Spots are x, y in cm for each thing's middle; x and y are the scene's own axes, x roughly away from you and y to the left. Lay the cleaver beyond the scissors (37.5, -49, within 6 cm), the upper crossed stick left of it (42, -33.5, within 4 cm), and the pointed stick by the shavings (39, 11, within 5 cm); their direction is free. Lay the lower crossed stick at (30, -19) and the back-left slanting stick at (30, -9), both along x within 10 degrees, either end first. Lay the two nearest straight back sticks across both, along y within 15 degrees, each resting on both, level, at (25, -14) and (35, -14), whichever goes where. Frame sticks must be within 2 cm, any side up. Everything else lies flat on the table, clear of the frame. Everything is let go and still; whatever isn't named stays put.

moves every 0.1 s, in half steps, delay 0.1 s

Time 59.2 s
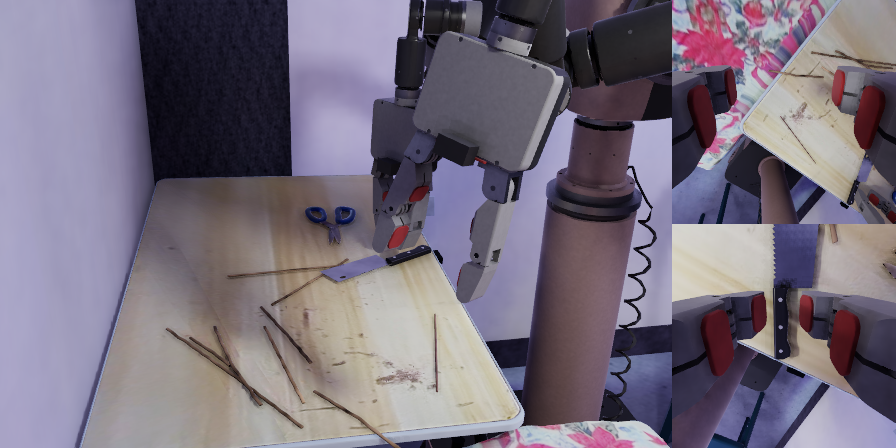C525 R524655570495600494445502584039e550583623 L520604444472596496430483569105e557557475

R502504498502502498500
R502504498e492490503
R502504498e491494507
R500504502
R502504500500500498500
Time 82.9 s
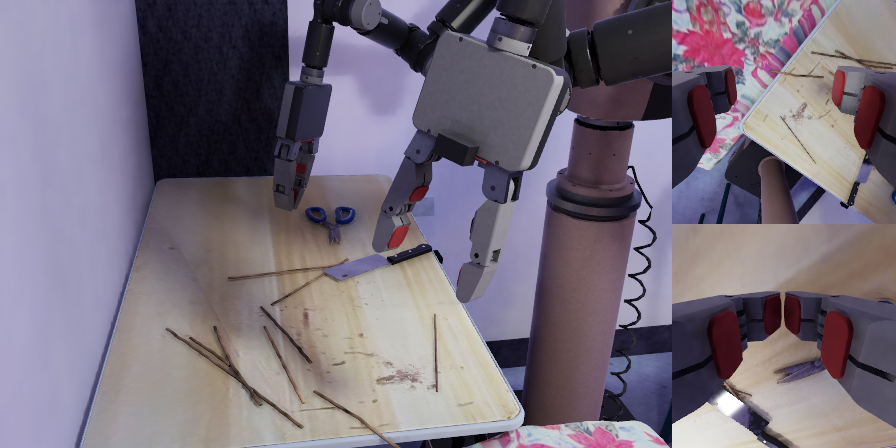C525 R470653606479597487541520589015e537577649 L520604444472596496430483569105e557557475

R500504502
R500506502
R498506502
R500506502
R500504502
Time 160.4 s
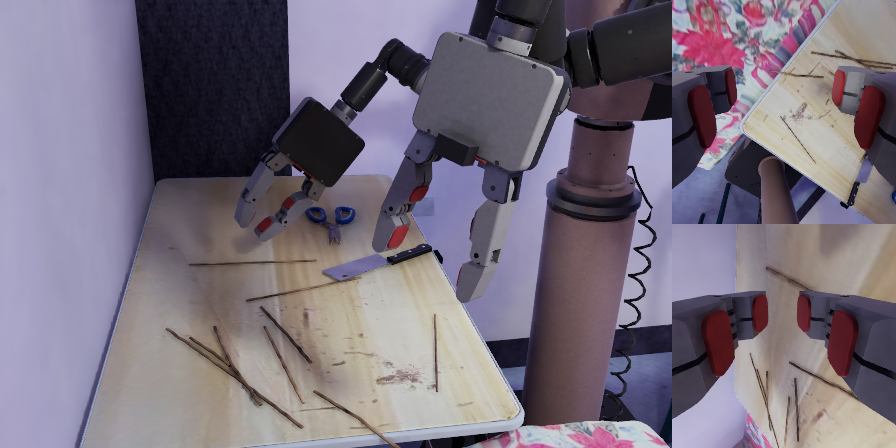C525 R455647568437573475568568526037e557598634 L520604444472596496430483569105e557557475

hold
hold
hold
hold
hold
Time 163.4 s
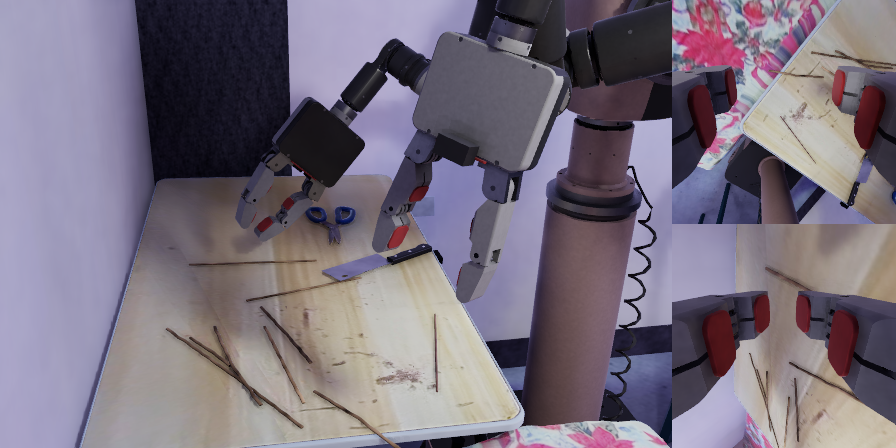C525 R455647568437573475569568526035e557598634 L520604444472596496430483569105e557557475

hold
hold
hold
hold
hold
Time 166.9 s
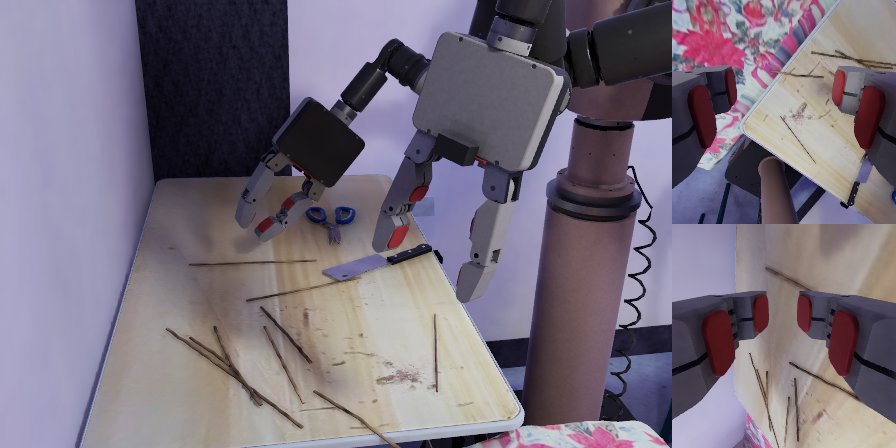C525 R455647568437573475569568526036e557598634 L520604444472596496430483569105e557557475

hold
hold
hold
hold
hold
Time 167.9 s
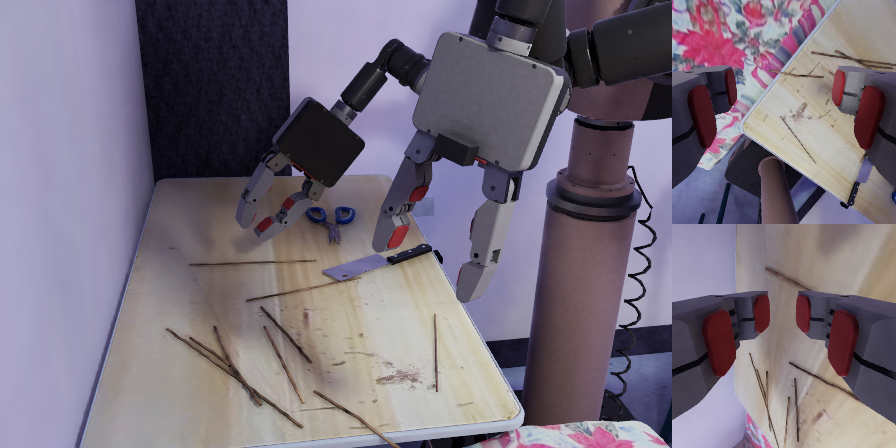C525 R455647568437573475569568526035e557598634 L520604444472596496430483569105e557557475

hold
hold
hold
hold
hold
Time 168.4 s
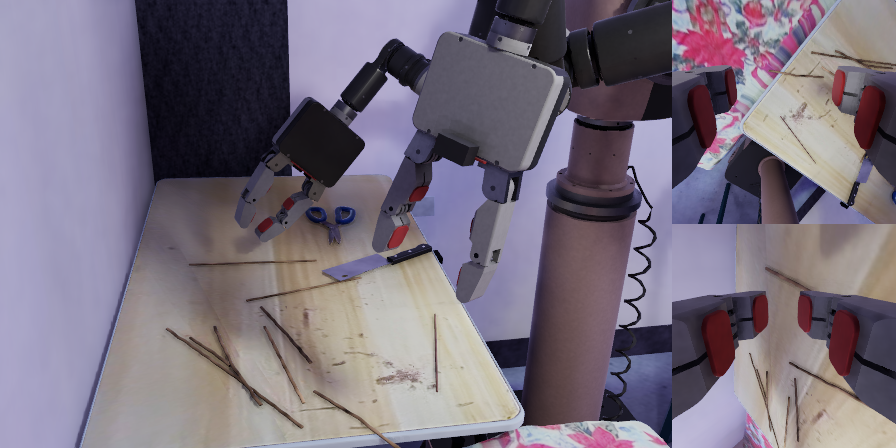C525 R455647568437573475569568526036e557598634 L520604444472596496430483569105e557557475

hold
hold
hold
hold
hold
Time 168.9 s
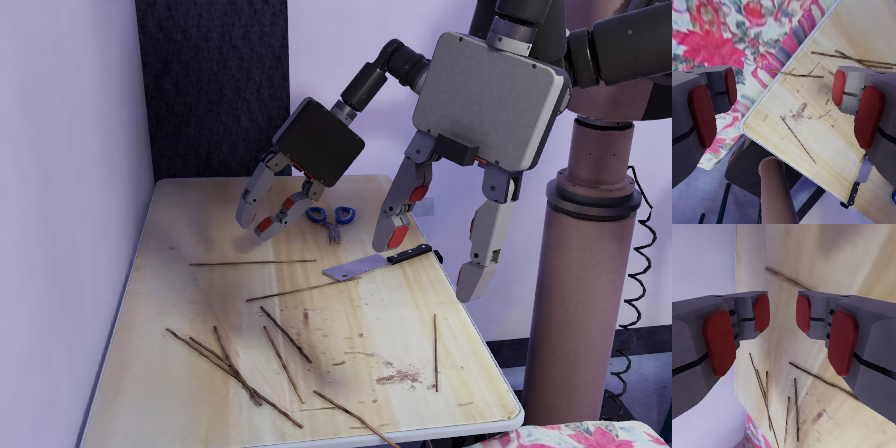C525 R455647568437573475569568526035e557598634 L520604444472596496430483569105e557557475

hold
hold
hold
hold
hold
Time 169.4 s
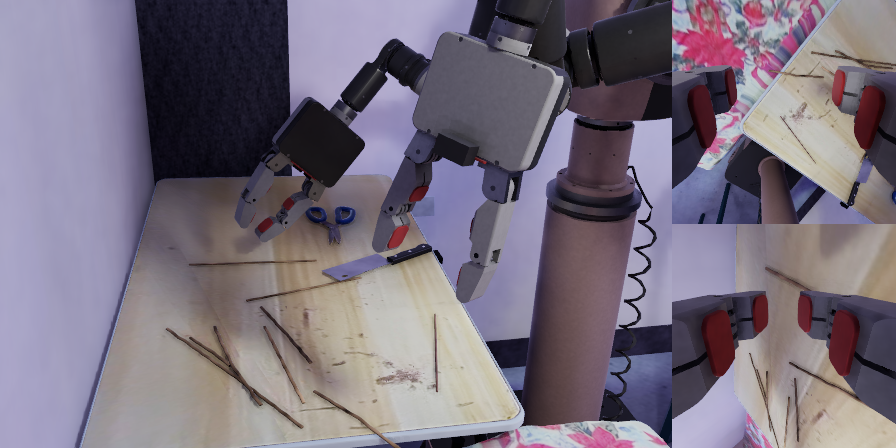C525 R455647568437573475569568526037e557598634 L520604444472596496430483569105e557557475

hold
hold
hold
hold
hold
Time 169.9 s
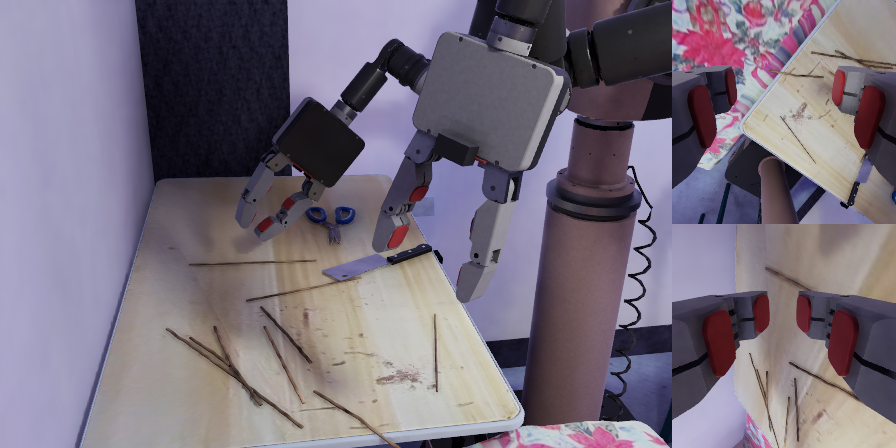C525 R455647568437573475569568526034e557598634 L520604444472596496430483569105e557557475

hold
hold
hold
hold
hold
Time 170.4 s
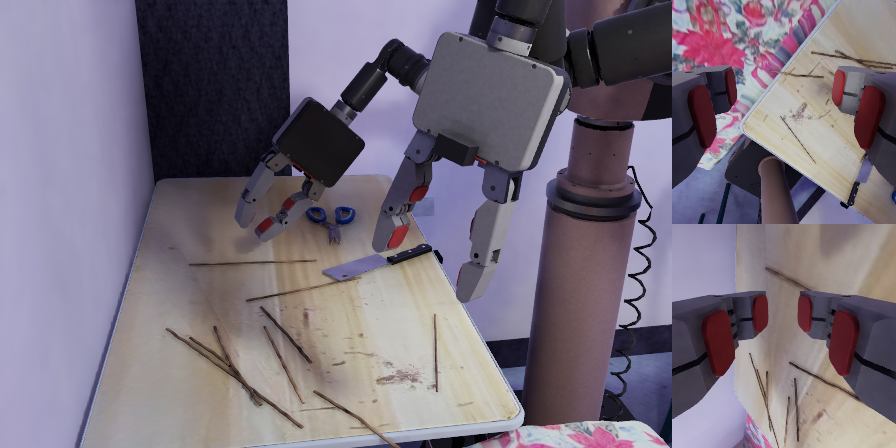C525 R455647568437573475569568526037e557598634 L520604444472596496430483569105e557557475

hold
hold
hold
R504500500500498500500e500502502
R513502496504492499500e500500502
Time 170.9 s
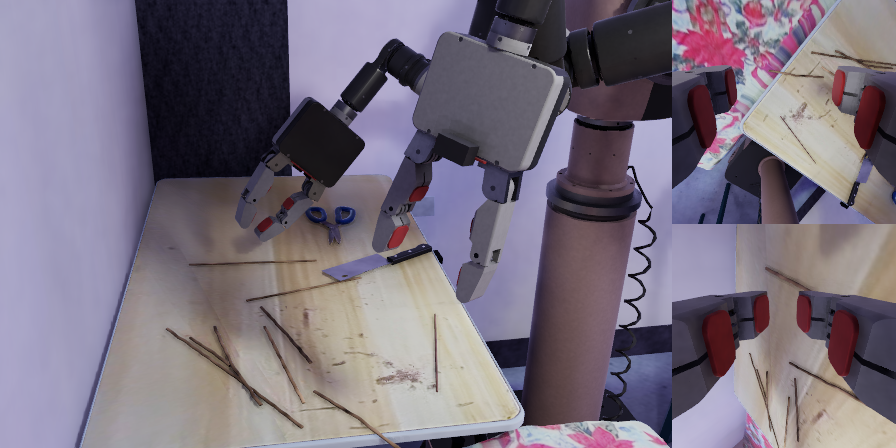C525 R455647568437573475569568526034e557598634 L520604444472596496430483569105e557557475

R525508491511486495500e496496498
R538510487515478494500e495494495
R551510482517472494500e495494495
R563512480521466493500e495492493
R573512479525458493500e493490491
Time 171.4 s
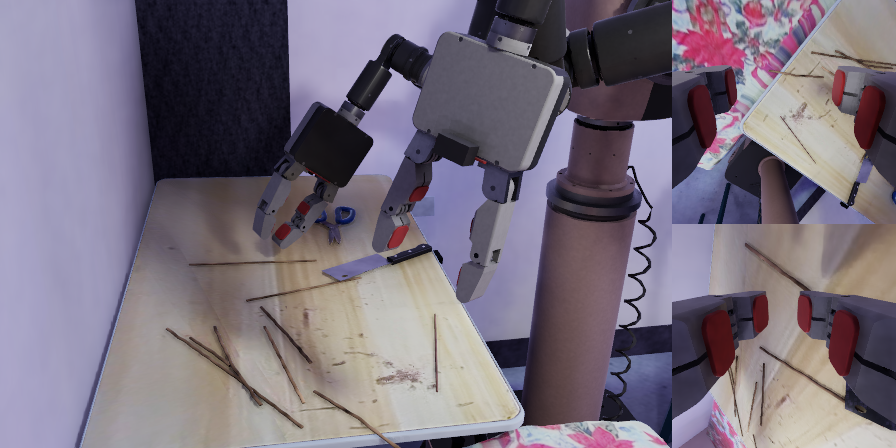C525 R466652566446580474565559548037e557597633 L520604444472596496430483569105e557557475

R583510478525452493500e493490491
R591510483527448491500e491488491
R594508488527444491500e489486489
R598504492527438493500e491486489
R599502500527436493500e491486489
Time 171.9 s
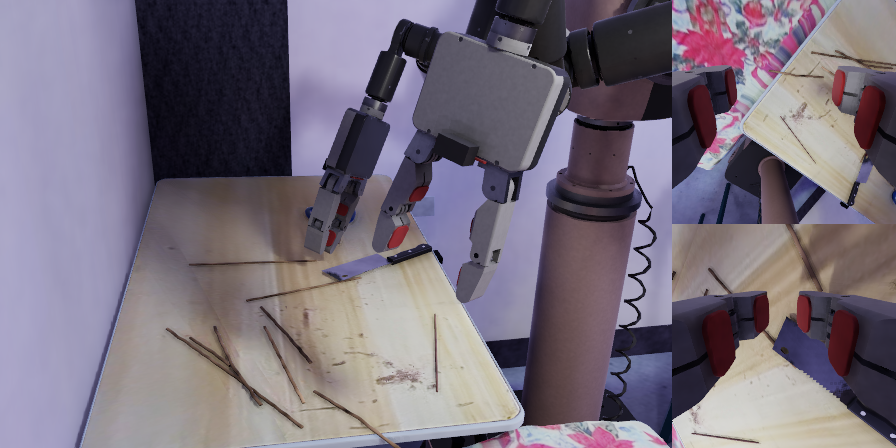C525 R490655562465590475535537586034e554593630 L520604444472596496430483569105e557557475

R596500506527436493500e491484489
R591498513525436495500e491486489
R584496521523438495500e493488491
R576494523521442495500e493488491
R564492524519448496500e495488491
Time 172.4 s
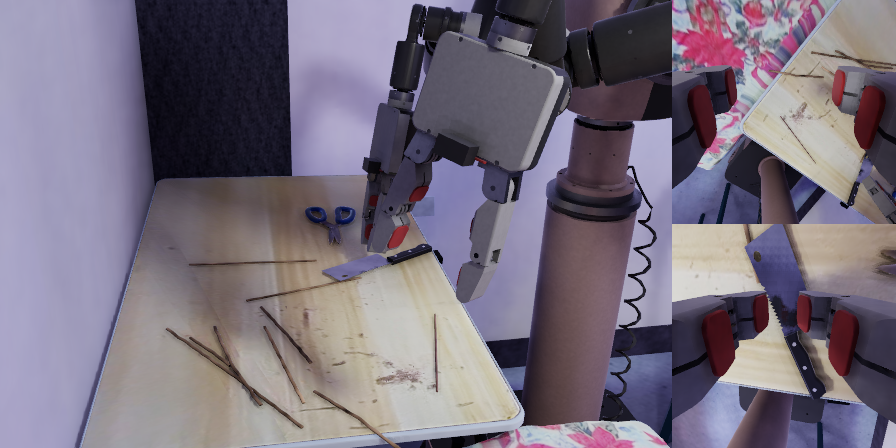C525 R515655566484597483479514597036e552590628 L520604444472596496430483569105e557557475

R551492525516454498500e495490493
R540492521512462498500e497492496
R528494518508472497500e498496498
R515496510504484499500e498498498
R506498503e500500500
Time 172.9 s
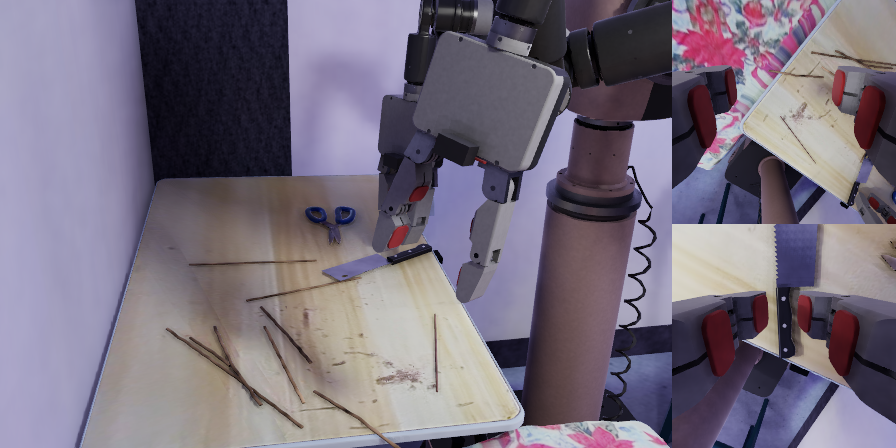C525 R526653572492599490447504585035e551588626 L520604444472596496430483569105e557557475

hold
hold
hold
hold
hold
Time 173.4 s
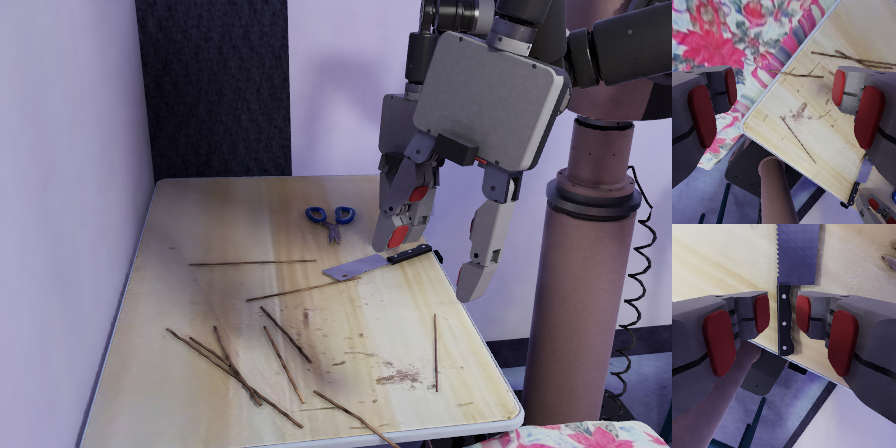C525 R526653572492599490446504584035e551588626 L520604444472596496430483569105e557557475

hold
hold
hold
hold
hold
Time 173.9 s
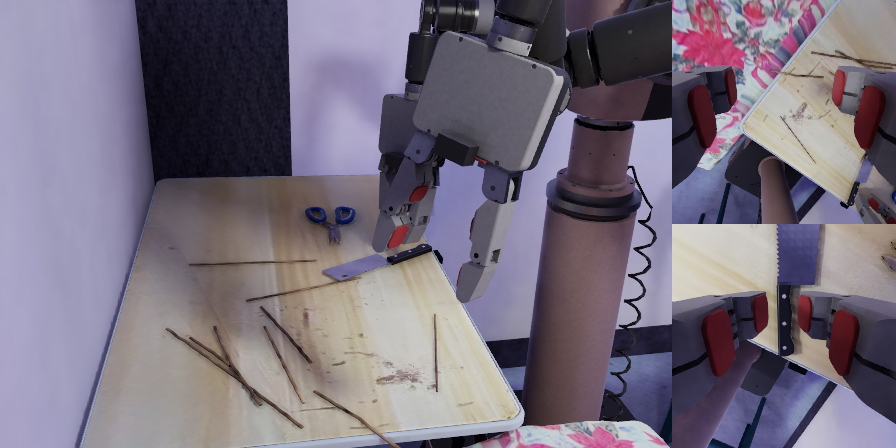C525 R526653572492599490446504584036e551588626 L520604444472596496430483569105e557557475

hold
hold
hold
hold
hold
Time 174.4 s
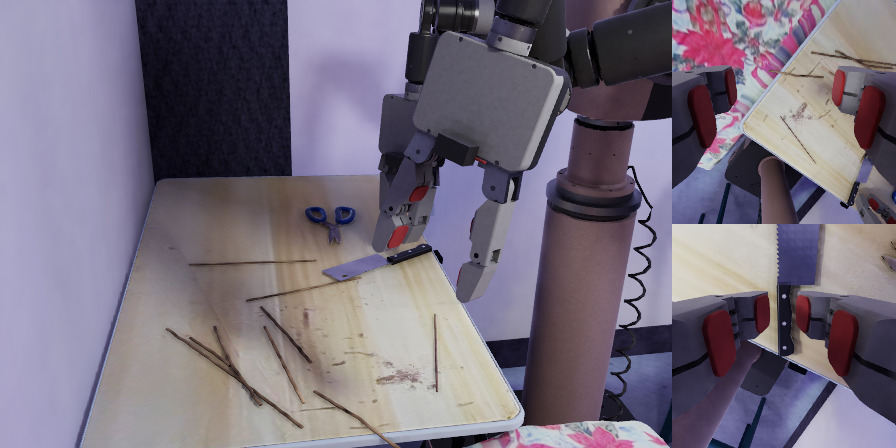C525 R526653572492599490446504584035e551588626 L520604444472596496430483569105e557557475

hold
hold
hold
hold
hold
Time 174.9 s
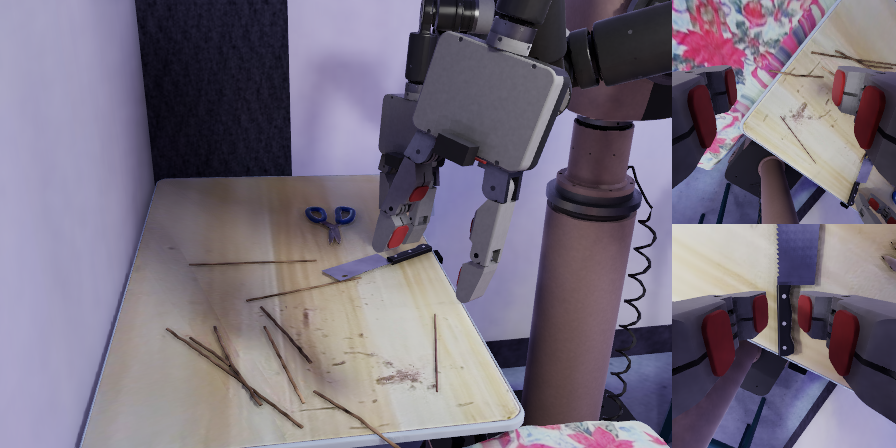C525 R526653572492599490446504584036e551588626 L520604444472596496430483569105e557557475

hold
hold
hold
hold
hold
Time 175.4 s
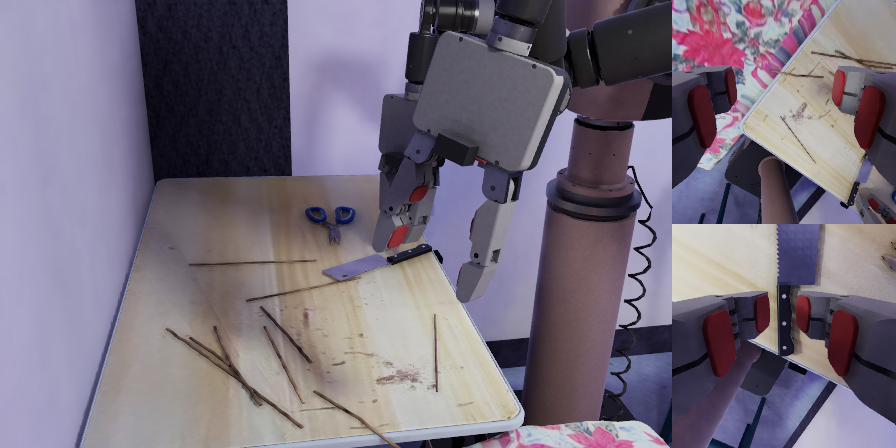C525 R526653572492599490446504584035e551588626 L520604444472596496430483569105e557557475

hold
hold
hold
hold
hold
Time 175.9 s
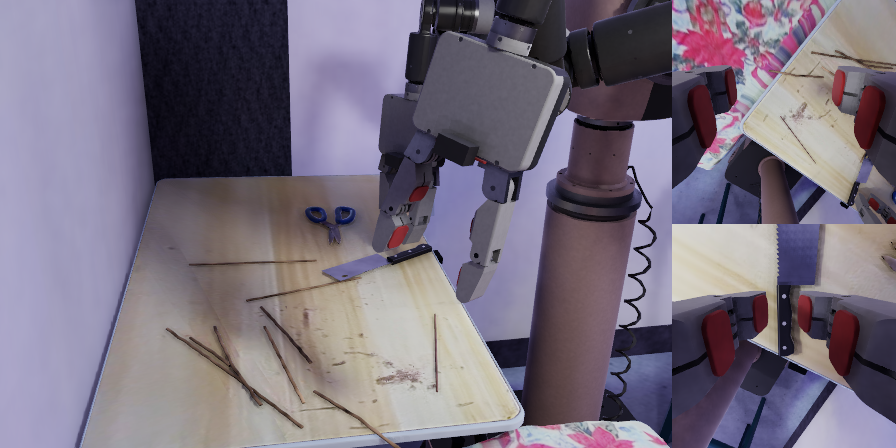C525 R526653572492599490446504584037e551588626 L520604444472596496430483569105e557557475

hold
hold
hold
hold
hold
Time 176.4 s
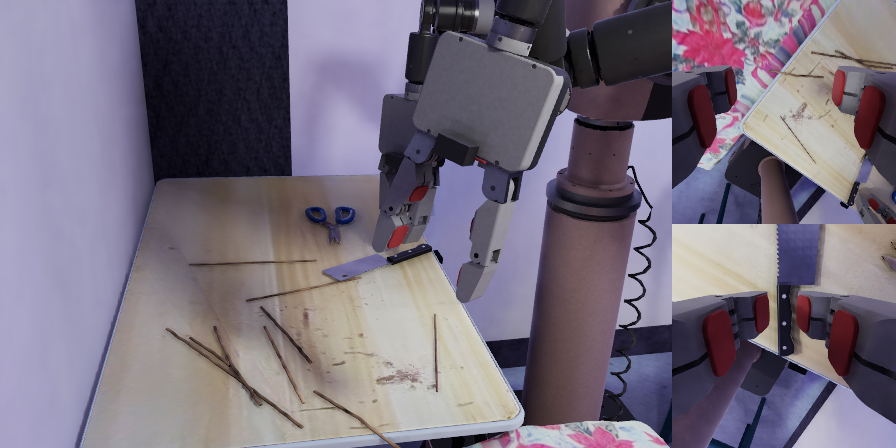C525 R526653572492599490446504584034e551588626 L520604444472596496430483569105e557557475

hold
hold
hold
hold
hold
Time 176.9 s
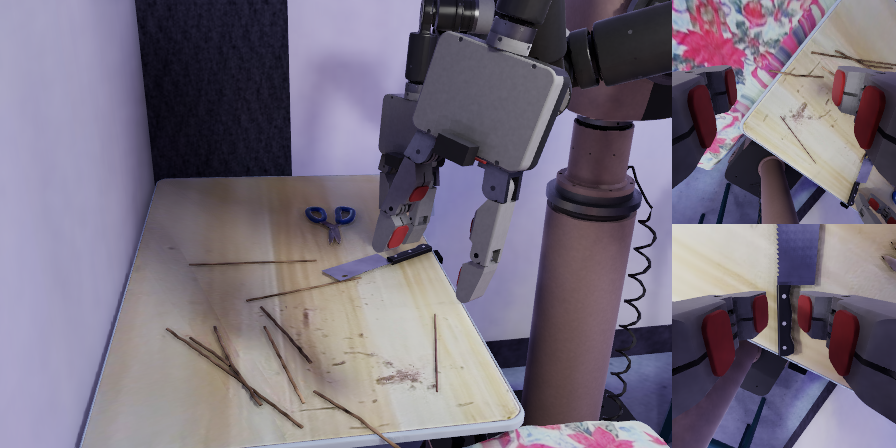C525 R526653572492599490446504584037e551588626 L520604444472596496430483569105e557557475

hold
hold
hold
hold
hold
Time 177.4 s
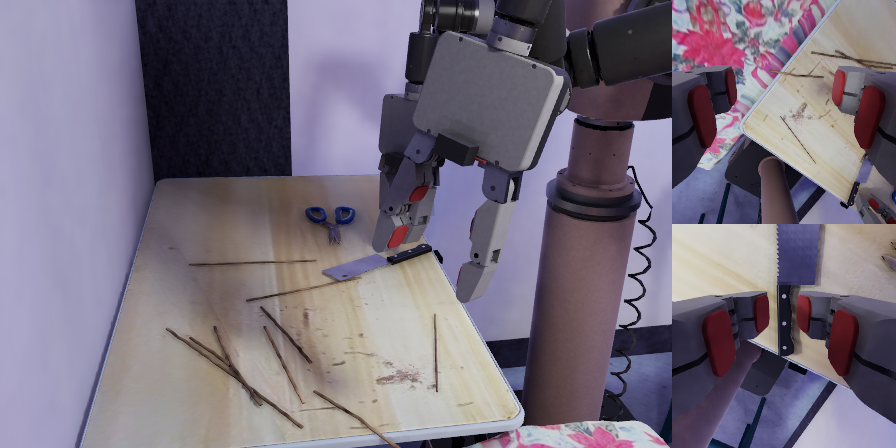C525 R526653572492599490446504584034e551588626 L520604444472596496430483569105e557557475

hold
hold
hold
hold
hold
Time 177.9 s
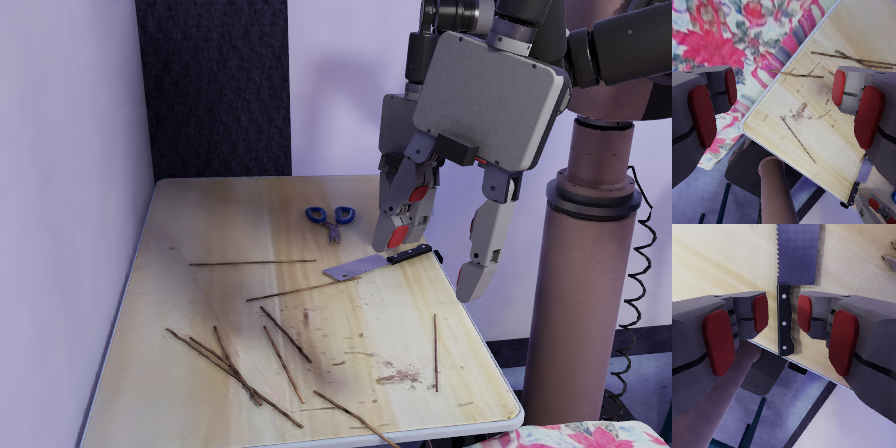C525 R526653572492599490446504584037e551588626 L520604444472596496430483569105e557557475

hold
hold
hold
hold
hold
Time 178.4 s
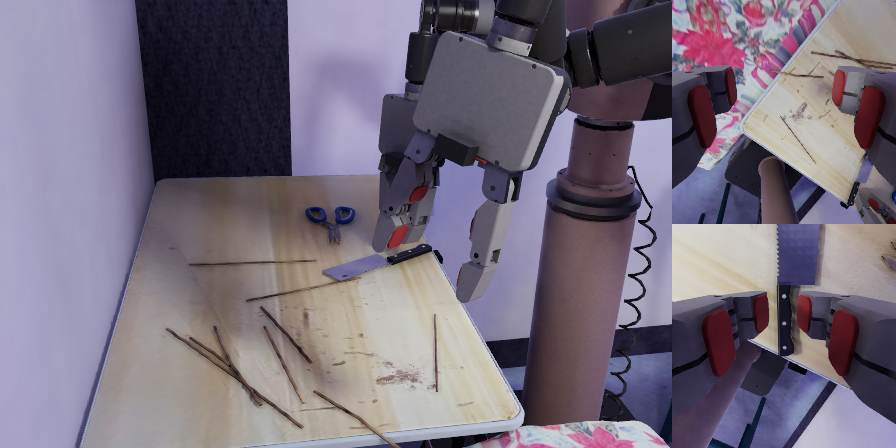C525 R526653572492599490446504584035e551588626 L520604444472596496430483569105e557557475

hold
hold
hold
hold
hold
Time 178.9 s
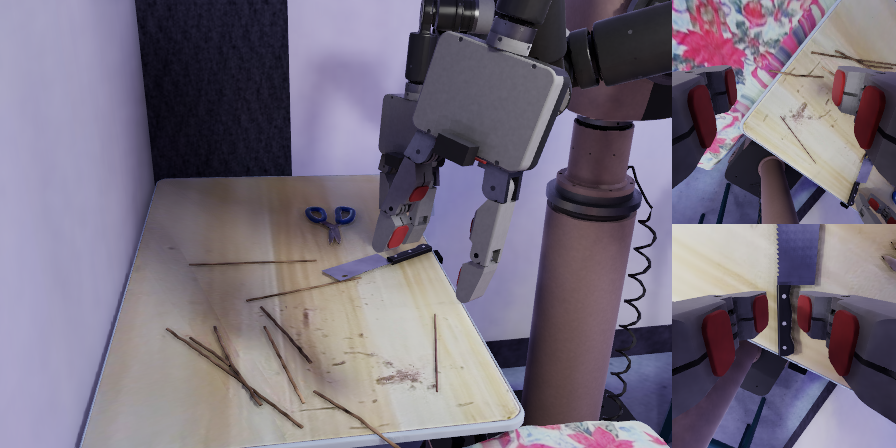C525 R526653572492599490446504584037e551588626 L520604444472596496430483569105e557557475

hold
hold
hold
hold
hold
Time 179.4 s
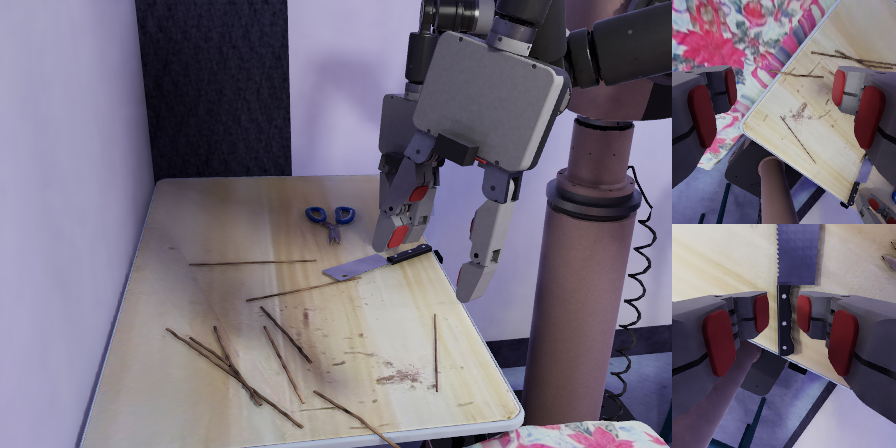C525 R526653572492599490446504584034e551588626 L520604444472596496430483569105e557557475

hold
hold
hold
hold
hold
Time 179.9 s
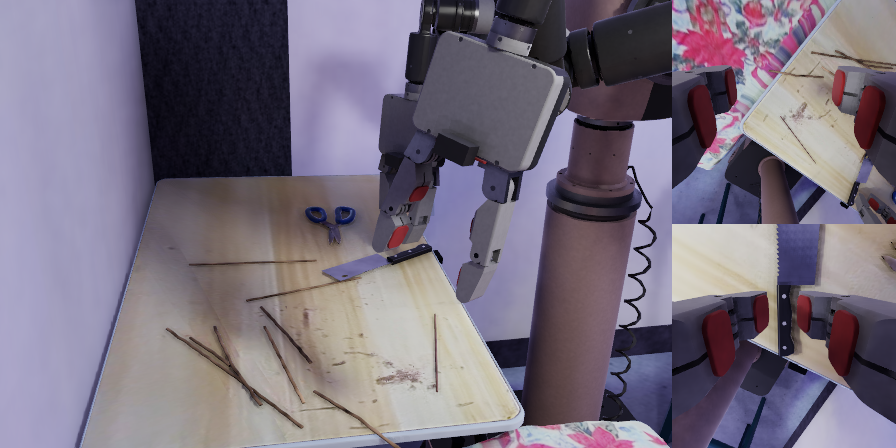C525 R526653572492599490446504584036e551588626 L520604444472596496430483569105e557557475

hold
hold
hold
hold
hold
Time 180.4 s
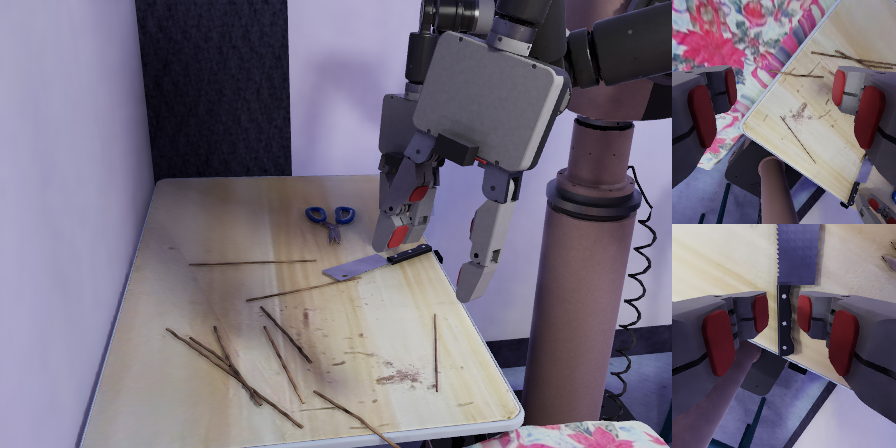C525 R526653572492599490446504584035e551588626 L520604444472596496430483569105e557557475

hold
hold
hold
hold
hold
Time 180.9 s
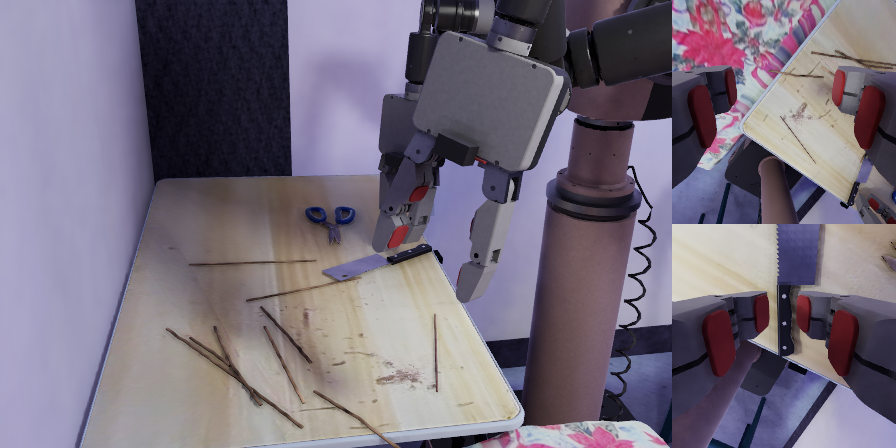C525 R526653572492599490446504584036e551588626 L520604444472596496430483569105e557557475

hold
hold
hold
hold
hold
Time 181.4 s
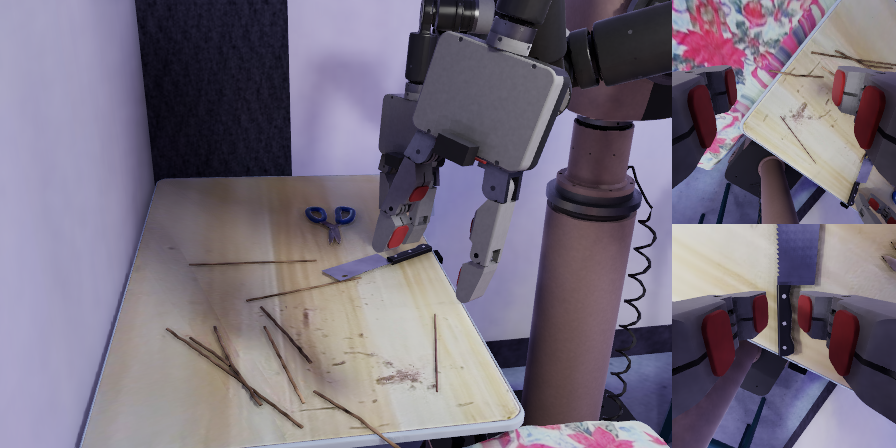C525 R526653572492599490446504584036e551588626 L520604444472596496430483569105e557557475

hold
hold
hold
hold
hold
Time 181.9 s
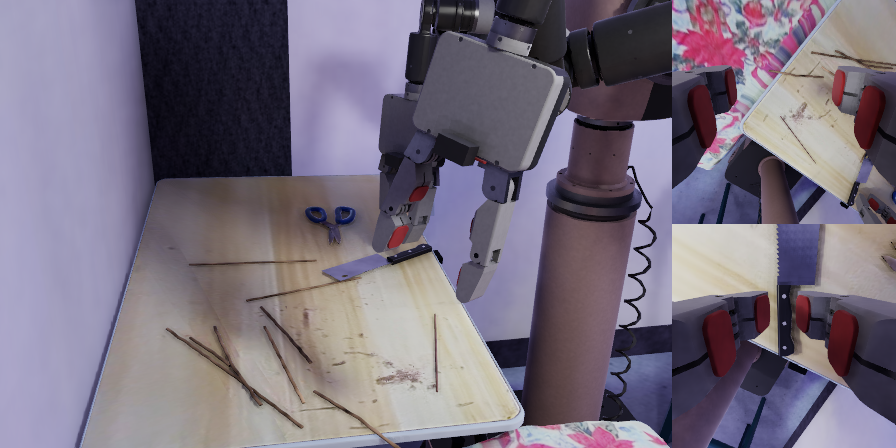C525 R526653572492599490446504584035e551588626 L520604444472596496430483569105e557557475

hold
hold
hold
hold
hold
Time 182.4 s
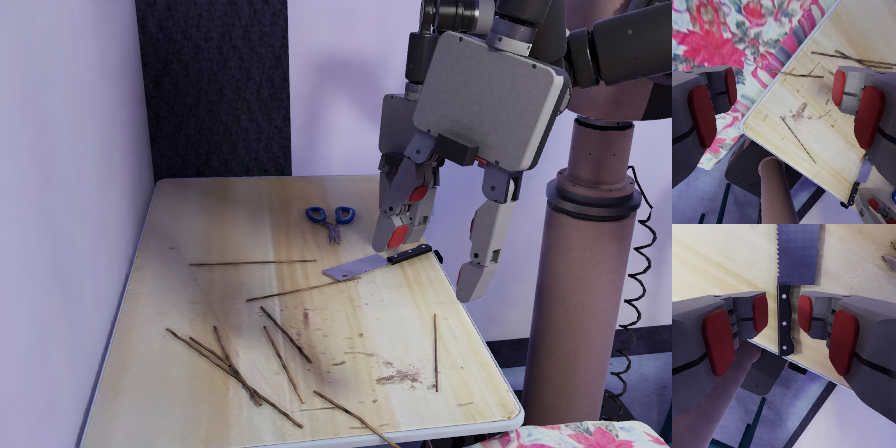C525 R526653572492599490446504584036e551588626 L520604444472596496430483569105e557557475

hold
hold
hold
hold
hold
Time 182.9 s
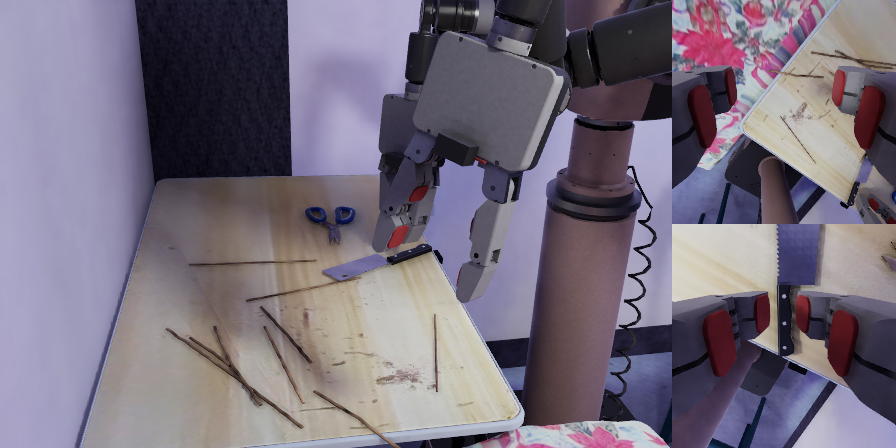C525 R526653572492599490446504584035e551588626 L520604444472596496430483569105e557557475

hold
hold
hold
R500510500500500500506
R500518500
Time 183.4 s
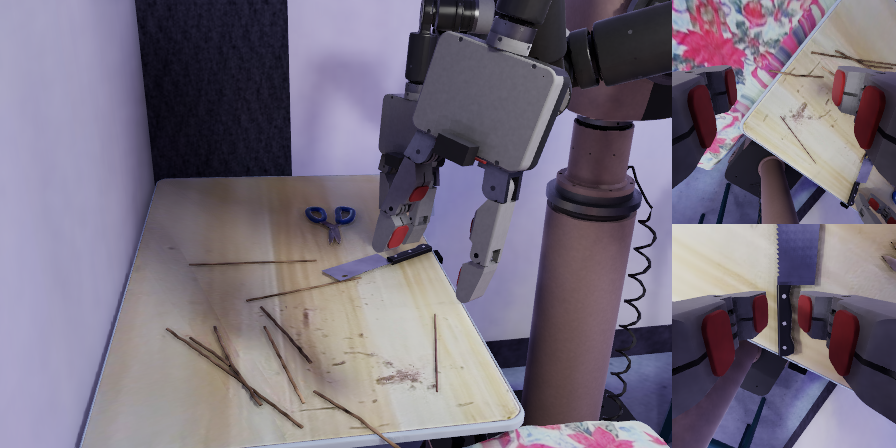C525 R526653571492599490446504584038e551588626 L520604444472596496430483569105e557557475

R500518502
R500518502
R500516502
R500514502
R500514500
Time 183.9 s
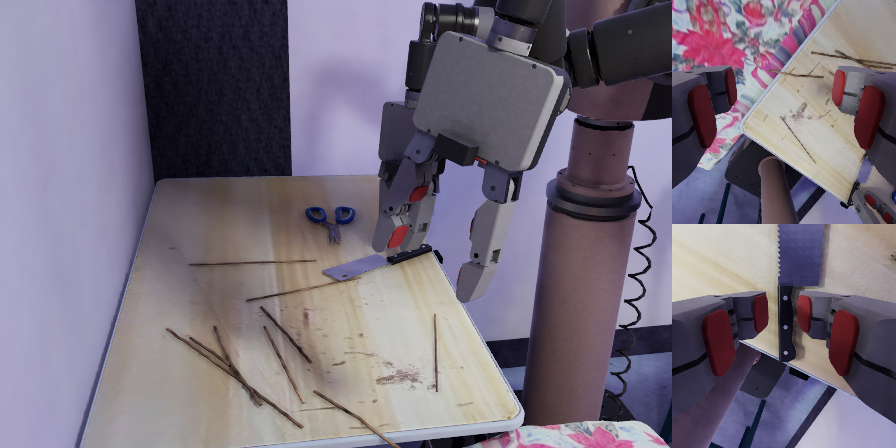C525 R526657571491599490445504584038e552590628 L520604444472596496430483569105e557557475

R500512500
R500510502
R500510502e513510496
R502508500e515510494
R504508499
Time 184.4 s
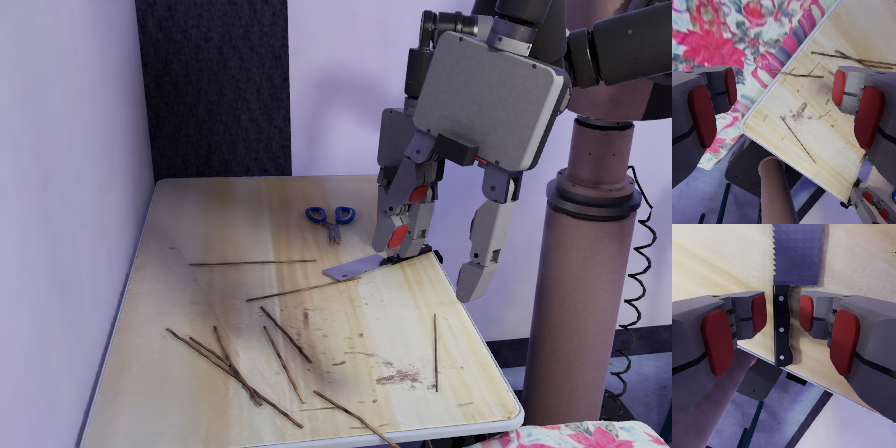C525 R526660572491599490445503584039e553591628 L520604444472596496430483569105e557557475

R500508500
R500506500500500500505
R500506500
R500506500
R500504502
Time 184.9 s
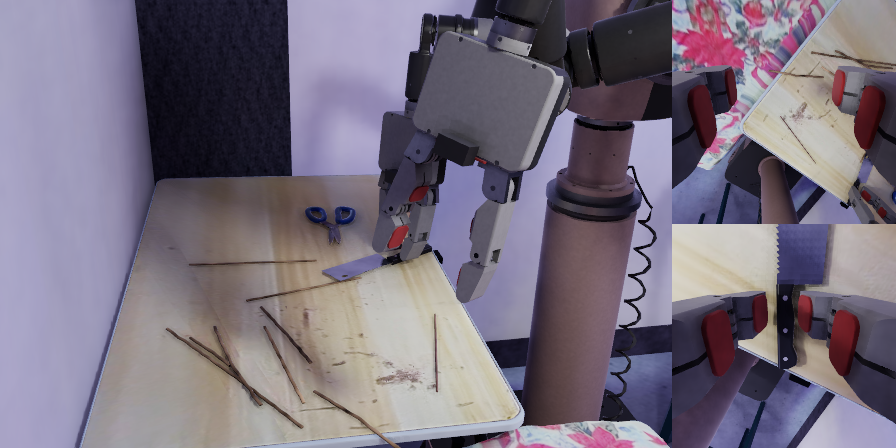C525 R526661571491599490445504584039e555592628 L520604444472596496430483569105e557557475

R500502500
R500504500e511506491
R500506500e513508492
R502504498
R500504500
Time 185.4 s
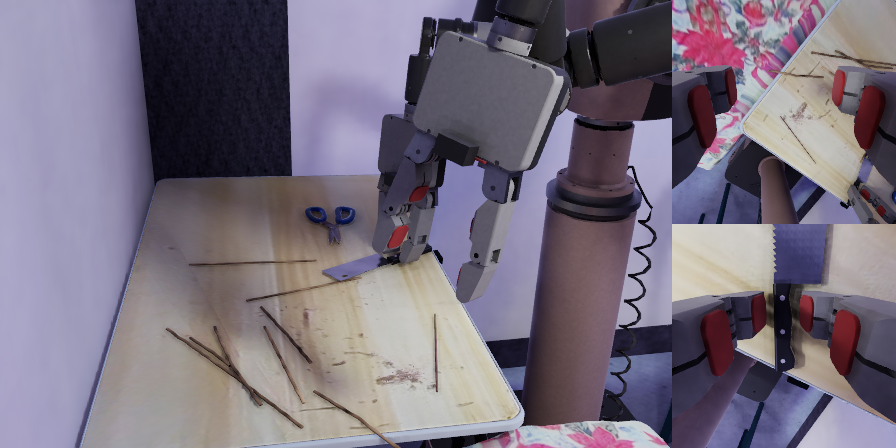C525 R526663572491599490445503584041e556594628 L520604444472596496430483569105e557557475

R500506500
R500506500
hold
hold
R500502500
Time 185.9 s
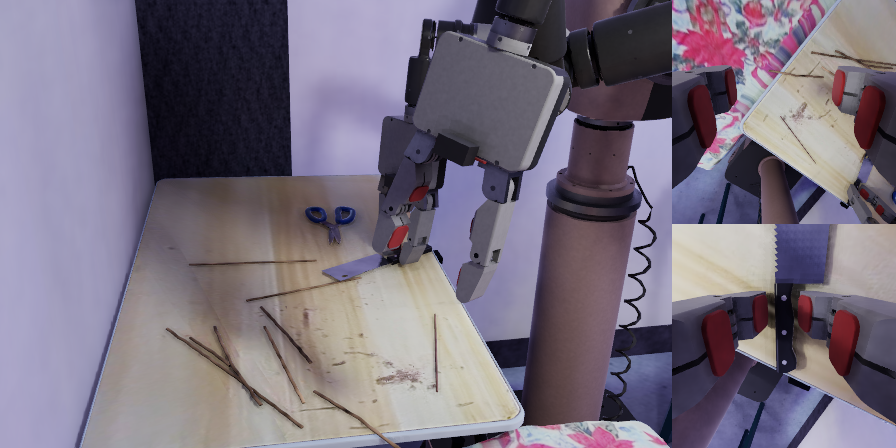C525 R526664571491599490445504584039e556594628 L520604444472596496430483569105e557557475

hold
hold
hold
hold
hold
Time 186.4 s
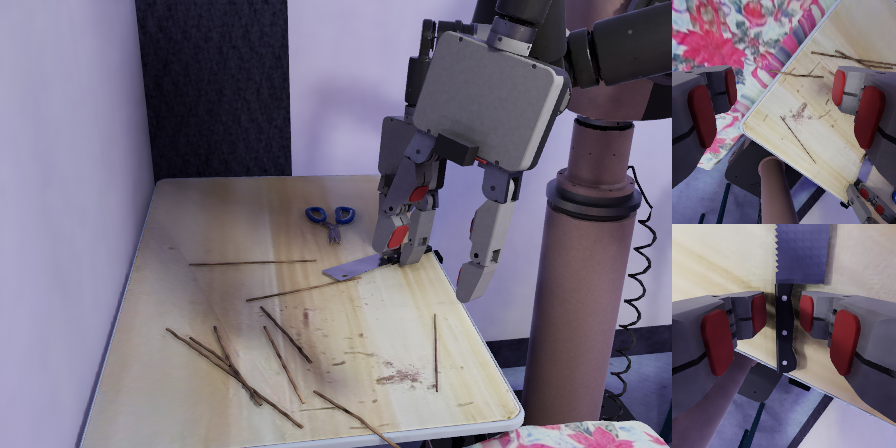C525 R526664571491599490445504584041e556594628 L520604444472596496430483569105e557557475

hold
hold
hold
hold
hold
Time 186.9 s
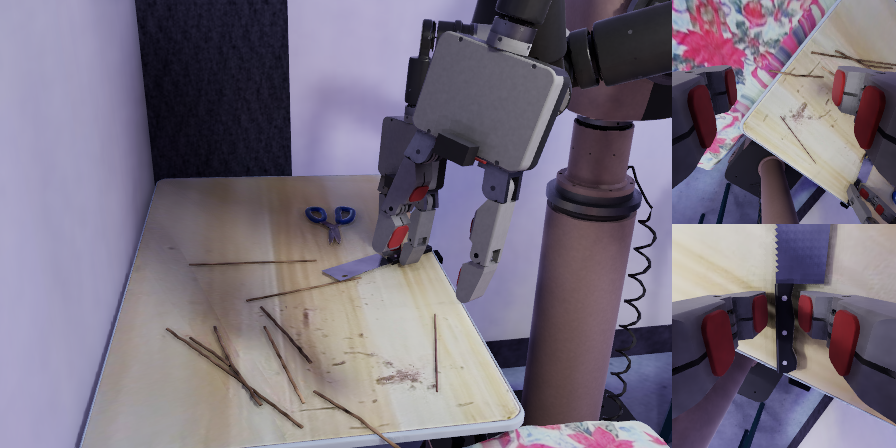C525 R526664571491599490445504584039e556594628 L520604444472596496430483569105e557557475

hold
R502500500500500500475
R502500500500500500476
R502502500
R502504500500500500507
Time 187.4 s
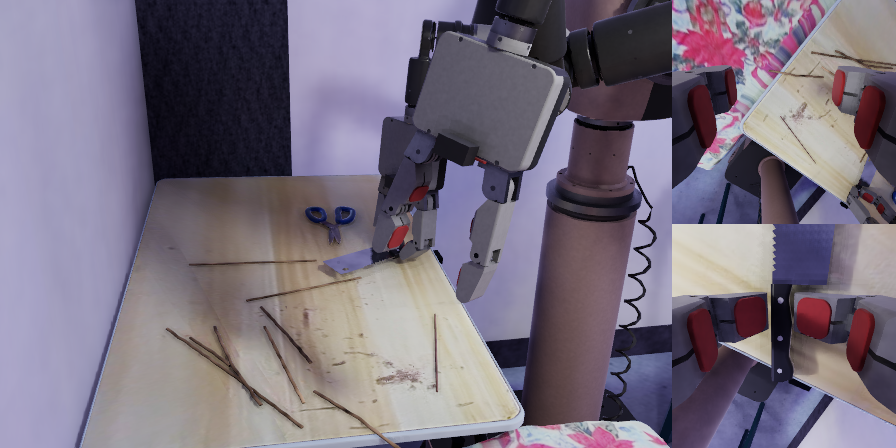C525 R527664571491599490445504584012e556594628 L520604444472596496430483569105e557557475

hold
R500502500
hold
Re507502493
R502498500e507502491
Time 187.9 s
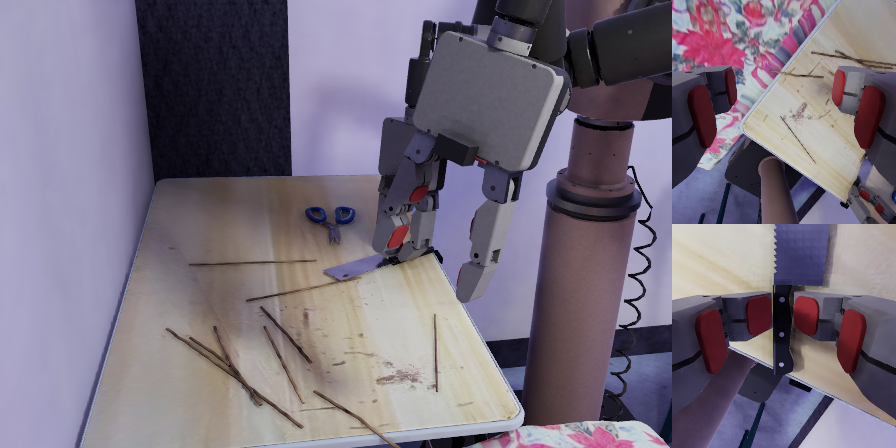C525 R526664571491599489445504584014e557594628 L520604444472596496430483569105e557557475

R502496498
R490496499
R478496499
R474498501
R472498501500502502500
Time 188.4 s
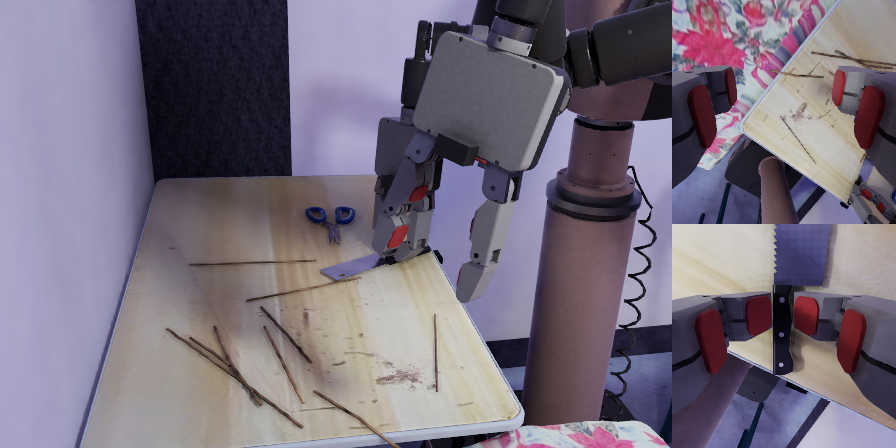C525 R524664571492599490445504584015e556593627 L520604444472596496430483569105e557557475

R474498501
R476498501
R474498501498500500500
R474498501
R478500501
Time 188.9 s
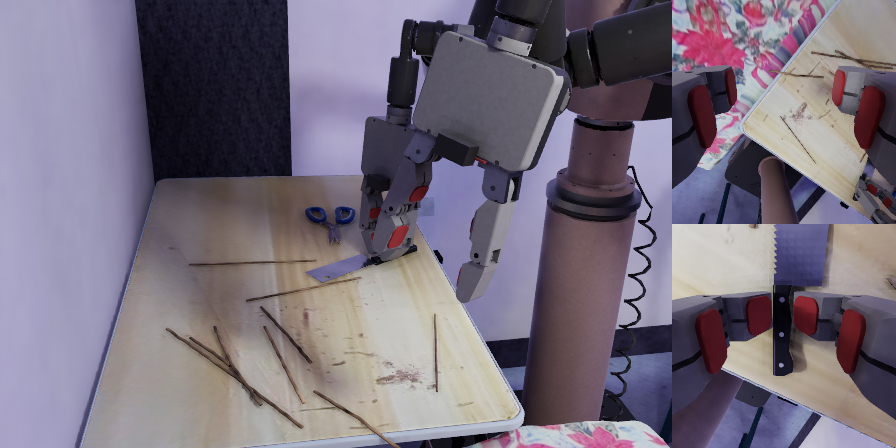C525 R517664571491599489446504584015e553591628 L520604444472596496430483569105e557557475

R480500502500504502500
R481498504
R485498504498504500500
R486500502
R488500502
